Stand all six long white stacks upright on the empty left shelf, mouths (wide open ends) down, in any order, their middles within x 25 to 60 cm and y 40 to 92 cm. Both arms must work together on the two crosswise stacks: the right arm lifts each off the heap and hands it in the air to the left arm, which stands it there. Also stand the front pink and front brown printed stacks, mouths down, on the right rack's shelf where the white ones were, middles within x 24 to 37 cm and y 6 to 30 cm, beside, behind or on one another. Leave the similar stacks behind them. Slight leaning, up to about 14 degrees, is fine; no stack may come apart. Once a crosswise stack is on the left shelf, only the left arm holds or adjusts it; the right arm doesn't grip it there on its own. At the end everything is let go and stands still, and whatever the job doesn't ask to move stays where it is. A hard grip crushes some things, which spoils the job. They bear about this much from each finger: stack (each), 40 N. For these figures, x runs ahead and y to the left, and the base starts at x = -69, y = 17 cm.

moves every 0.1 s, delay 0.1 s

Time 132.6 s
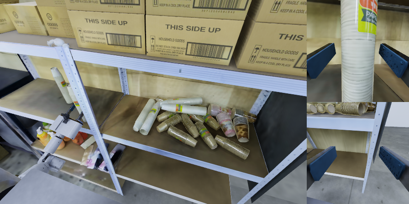C538 R604677286513527595599499486077e604619152 L394637417538463585591500459077e386633293 E517539

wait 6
L497498493
L493497485
L487499473499500500500
L484500464497500500500
L491507454493500500500
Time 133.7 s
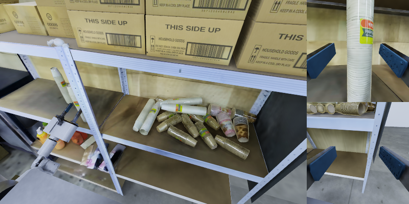C538 R604677286513527595599499486077e604619152 L389634409538462585591500459077e384635284 E517539

L499514446489500500500
L518519449487499499500
L534521455486499499500
L547521462486500499500e522494441
L553521468486500499500e523492449
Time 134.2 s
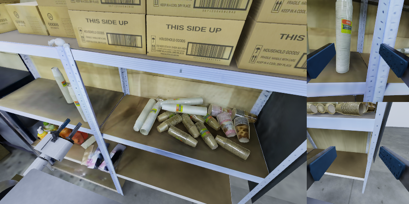C538 R604677286513527595599499486077e604619152 L401643383537482591591490461077e390636249 E517539

L558519477486499499500
L560517483486499499500
L561515493487499499500
L561513501488499499500
L558509512489498500500
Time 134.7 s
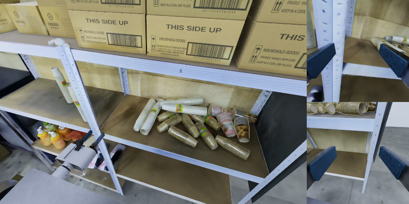C538 R604677286513527595599499486077e604619152 L430651376536503593592480465077e402634235 E517539

L555506521490498501500
L550501527491498502500
L545499530491498503500
L541496530491498503500
L537494530490498504500
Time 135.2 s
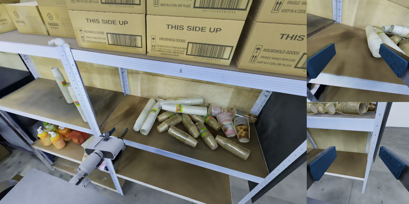C538 R604677286513527595599499486077e604619152 L457655387532523592593476473077e409639249 E517539

L533493530489499505500
L530493530488500506500
L527494530485501508500e509493580
L525494530483502510500e512484585
L520494529481504512500
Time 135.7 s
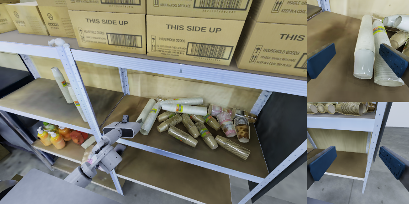C538 R604677286513527595599499486077e604619152 L474653404526552581597485479077e416637288 E517539

L518494527479505512500
L515494521478506512500
L513494517477507512500
L508494511481507510500e516447555
L505493507485506508500e511453542
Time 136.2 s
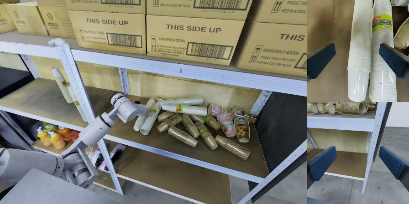C538 R604677286513527595599499486077e604619152 L482652413520582554596496471077e427619322 E517539

L503496504489504506500
L502496502492502504500
L501497501496501502500
L501498500
hold
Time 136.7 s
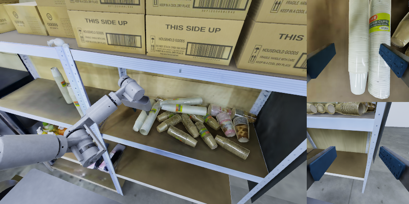C538 R604677286513527595599499486077e604619152 L483651415515591540594500466077e432603335 E517539

hold
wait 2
L501503507498500500495
L502506514496500501495
L502511516495500502489
L503517515495501502489
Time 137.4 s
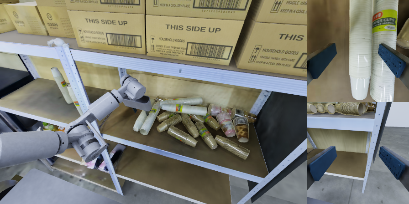C538 R604677286513527595599499486077e604619152 L482655418513593535594500467071e433599336 E517539

L501517510497500501489
L500515505499500500491
L499513502500500500495e494501502
L498511501e493502502
L498508500
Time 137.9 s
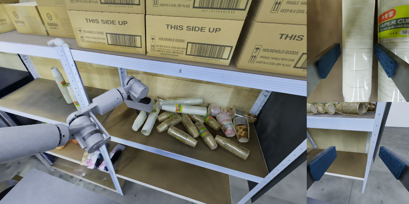C538 R604677286513527595599499486077e604619152 L484662421512594532594500465059e436592340 E517539

L498506500
L499503500
hold
hold
hold
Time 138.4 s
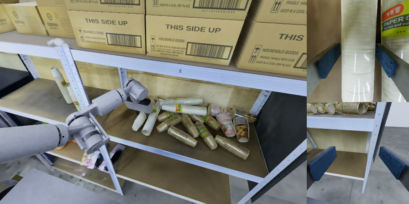C538 R604677286513527595599499486077e604619152 L483664421512594532594499465059e435592340 E517539

L500500500500500500495
L500500500500500500495
L500500500500500500489
L500500500500500500489
L500500500500500500489
L500500500500500500489
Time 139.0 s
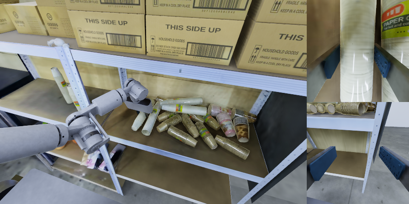C538 R604677286513527595599499486077e604619152 L483664421512594532594499465048e435592340 E517539

L501500500500500500489
L500499500500500500489
L500499500500500500495
L500500500500500500495
L499494500501500499495
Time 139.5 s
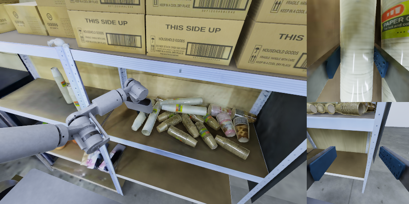C538 R604677286513527595599499486077e604619152 L484664421512594532594500465046e434593339 E517539

L498488500501500499505
L494484495501503498500
L491480491501505497500
L486480480500509497500
L485480471499513496500
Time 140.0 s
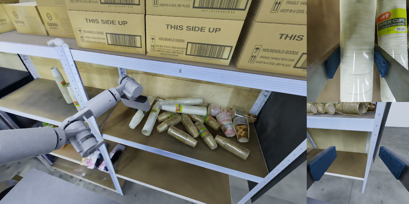C538 R604677286513527595599499486077e604619152 L481657418518593533591497460046e428598338 E517539

L483482461499517495500
L482484453499520496500
L480488447497522498500
L479490445497524499500
L477493444496524501500
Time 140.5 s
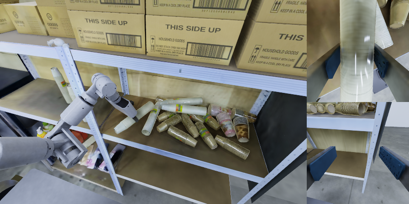C538 R604677286513527595599499486077e604619152 L472648395534592520570490430046e410610334 E517539

L475496444494524503500
L471501446493523505500
L468505449493523507500
L463512453492522510500
L459516457491521512500
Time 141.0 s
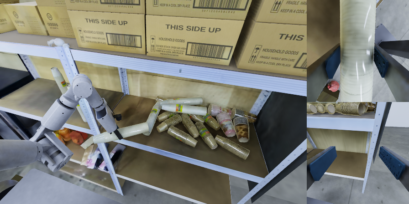C538 R604677286513527595599499486077e604619152 L456648367529596495535485407046e396612331 E517539

L453518463491520513500
L449519468492519513500
L444518475494517514500
L441516481495516514500e464485499
L437511491497515513500e459479501
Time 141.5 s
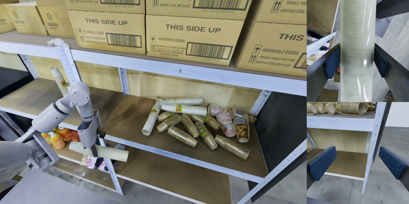C538 R604677286513527595599499486077e604619152 L429658350499597476505476403046e385610330 E517539

L434507499498514513500
L435502508500512512500
L436497515502512511500
L438491522505511510500e465469498
L440487527506510509500e467467498
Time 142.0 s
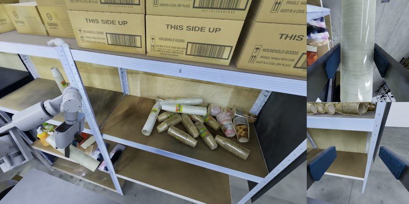C538 R604677286513527595599499486077e604619152 L395660353472594479485475404046e367599329 E517539

L443482533507510510500
L448479536509510510500
L453476540510511509500
L455474542511511509500
L458472545512511509500
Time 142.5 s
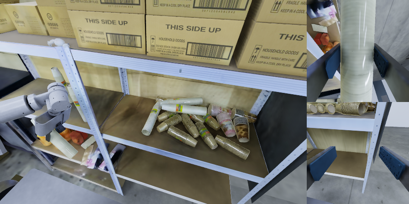C538 R604677286513527595599499486077e604619152 L366649374454588504467487407046e352584327 E517539

L461471546513512509500
L466469547514513510500
L468469548514513511500
L472469549515513512500
L475469549516514512500
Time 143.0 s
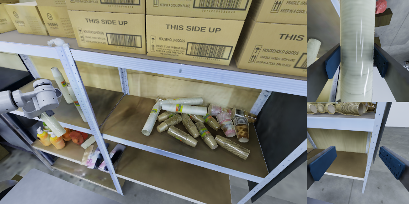C538 R604677286513527595599499486077e604619152 L349633401444573539446503416046e344574323 E517539

L479473549516516513500
L482477549516516514500
L489486547515517514500
L494492544515517514500
L499500534511515512500
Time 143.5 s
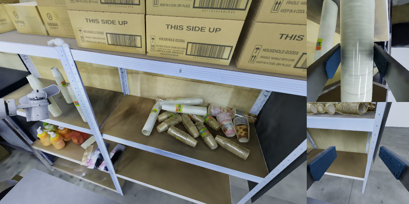C538 R604677286513527595599499486077e604619152 L341623425446545571424509436046e340571318 E517539

L504507526508513510500
L505510516505510506500
L506513508502507504500
L503507504501504502500
hold
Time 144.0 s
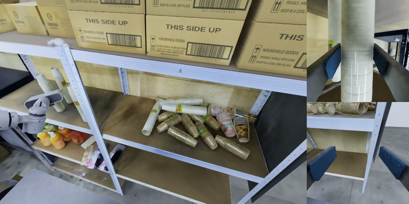C538 R604677286513527595599499486077e604619152 L342628435456530584412505452046e340576317 E517539

hold
hold
hold
L500505500
L500510500499500500500
L500509500
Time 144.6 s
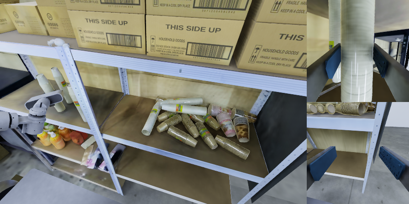C538 R604677286513527595599499486077e604619152 L342628435456530585412505453046e340576316 E517539

L500507500
L500504500
hold
hold
hold
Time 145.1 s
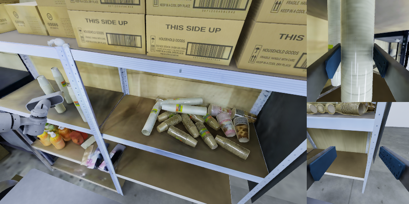C538 R604677286513527595599499486077e604619152 L342630435456530585412505452046e340578317 E517539

L500500500500500500532
L500500500500500500532
L500499500500500500522
L500499500499500500509
hold
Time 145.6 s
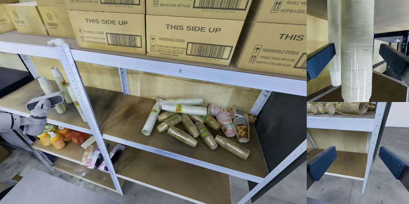C538 R604677286513527595599499486077e604619152 L342630435456530585412505452077e340578317 E517539

hold
hold
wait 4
L504498493
L507495486
L508498476500497496500
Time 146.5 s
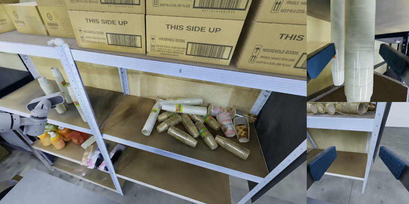C538 R604677286513527595599499486077e604619152 L344630434457531585412505453077e340578316 E517539

L510502468499494492500
L509515465498489486500
L508525465498484480500
L509532466498481479500
L510533468498480480500
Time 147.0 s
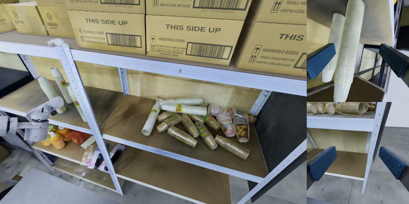C538 R604677286513527595599499486077e604619152 L348637416450544574426523436077e340579315 E517539

L514534469499479480500
L517533469500478481500
L521533468500478482500
L525531467500478483500
L530529466500477484500
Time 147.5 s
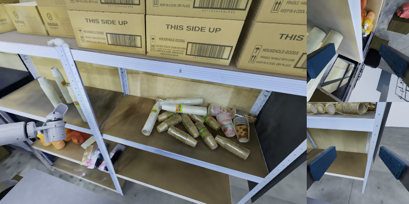C538 R604677286513527595599499486077e604619152 L356655399443564551469541414077e349597315 E517539

L534527466501477484500
L540524466502478485500
L543521466502478486500
L548516470503479487500
L552513473504480487500
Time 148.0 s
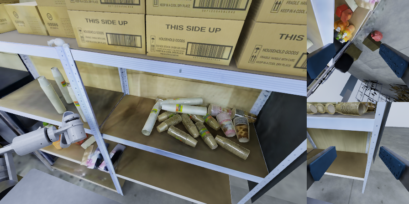C538 R604677286513527595599499486077e604619152 L378669379446580528524546415077e370616315 E517539

L557508477504481487500
L560504480504482487500
L563498487505485487500
L564494491506487487500
L564490498506488486500e553508500
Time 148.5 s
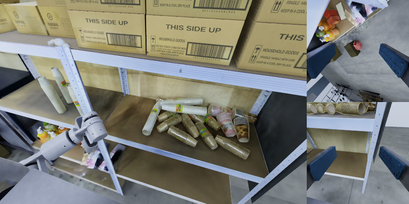C538 R604677286513527595599499486077e604619152 L410670369459589520560543433077e394625315 E517539

L564487503506489485500e553504501
L562483511506490486500
L560481517505492486500
L558479523505493486500
L556479527505493487500
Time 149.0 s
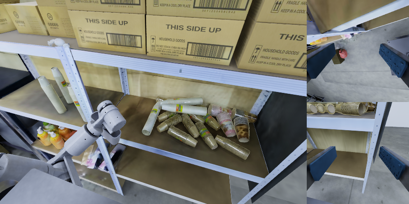C538 R604677286513527595599499486077e604619152 L438663374477595523579532448077e416625317 E517539

L555479530505494487500
L554478532505495487500
L553480534505495487500
L553483536505496488500
L552488536504496488500
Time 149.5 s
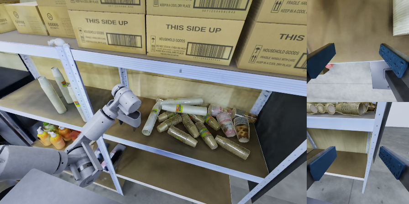C538 R604677286513527595599499486077e604619152 L467653391497595530590516459077e432614324 E517539

L551492535503496489500e511472519
L543497530502497491500e505475518
L536500526502499492500
L526503519502498495500
L519503512501499497500
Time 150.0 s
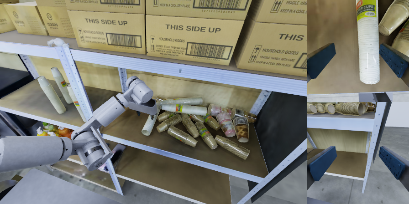C538 R604677286513527595599499486077e604619152 L490652407512593535594501465077e439603332 E517539

L509501506e497492506
L502499502e494497505
hold
hold
hold
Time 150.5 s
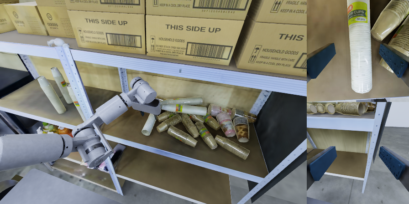C538 R604677286513527595599499486077e604619152 L495653408514593535594499465077e440600333 E517539

L503507501498497501495
L506515502496494501495
L506518502497496501489
L503520501499499501489e498495504
L501517500500500500490e493499505
L500513501500500500494
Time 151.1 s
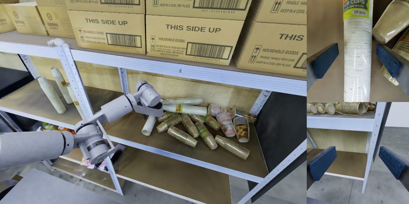C538 R604677286513527595599499486077e604619152 L497660409510594532596500471064e443596334 E517539

L500509501
L500508500
L500504500
Le496498503
Le496497503
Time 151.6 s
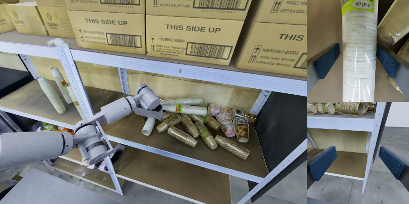C538 R604677286513527595599499486077e604619152 L497665409510594532596500471061e441597334 E517539

hold
hold
hold
L500500500500500500494
L500500499500500500494
L500499500500500500487
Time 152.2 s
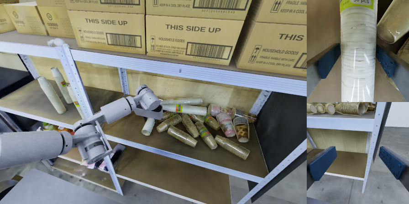C538 R604677286513527595599499486077e604619152 L497665409510594532596500471057e441597335 E517539

L500500500500500500487
L500500500500500500487
L500500500500500500487
L500499500500500500487
L500499500500500500487
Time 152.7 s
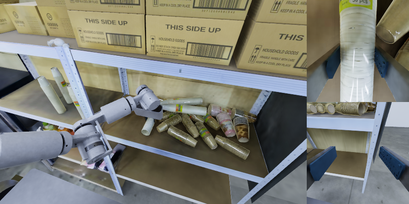C538 R604677286513527595599499486077e604619152 L497665409510594532596500471045e441597335 E517539

L500500500500500500494
L500500500500500500494
L495495500500500500494
L490491500501500499504
L488489503504501497500
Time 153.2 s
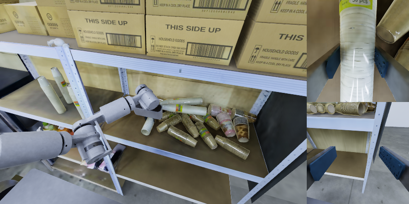C538 R604677286513527595599499486077e604619152 L496663409511594533596499471046e438598335 E517539

L487488505507502495500
L487486506511503491500e458531492
L488485506515504487500e451536486
L488484503518505485500
L487482501520505484500
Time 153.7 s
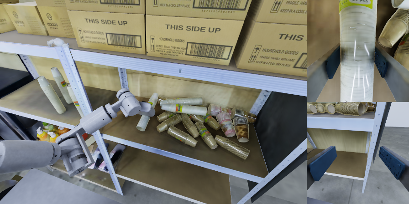C538 R604677286513527595599499486077e604619152 L489654413532579552592488463046e417615327 E517539

L485482496521505483500
L485482491522505484500
L482484486521504486500
L481485483520504487500
L478488479519503489500
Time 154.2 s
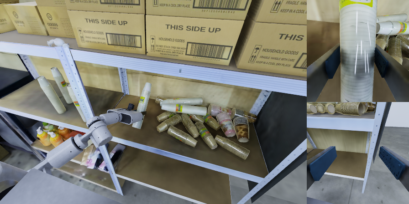C538 R604677286513527595599499486077e604619152 L482644409554545572584479450046e395631305 E517539

L476490476518502490500
L473492472518502491500
L470493469517501493500
L465495467516500494500
L461495466516499495500
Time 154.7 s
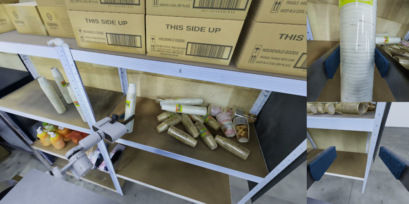C538 R604677286513527595599499486077e604619152 L467638396561508579579484441046e384638274 E517539

L457496465515498496500
L454495466514497496500
L449495469514496497500
L446496471513496498500
L442496478512494498500e501494479
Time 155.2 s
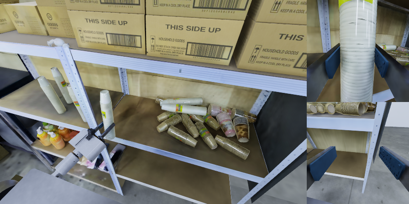C538 R604677286513527595599499486077e604619152 L442635380556481580581496442046e382635250 E517539

L438496485512493498500e503496488
L436496497510492499500
L434495507509491499500
L437495518507491499500
L440497527505490499500
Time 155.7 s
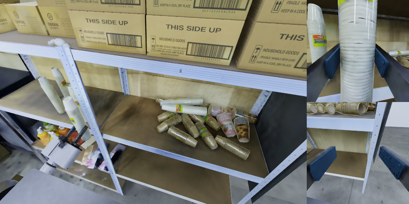C538 R604677286513527595599499486077e604619152 L405635378542465584590503456046e380634251 E517539

L444498535505490498500
L447497540504490498500
L452497546503489498500
L456499550502489498500
L463499553501489497500
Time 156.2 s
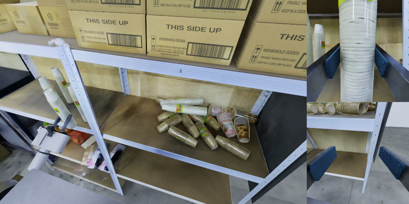C538 R604677286513527595599499486077e604619152 L379635401524459588597502474046e379635273 E517539

L468500555500488497500
L479504548500489497500
L489506540500490498500
L496508525500492499500
L499508512500494499500
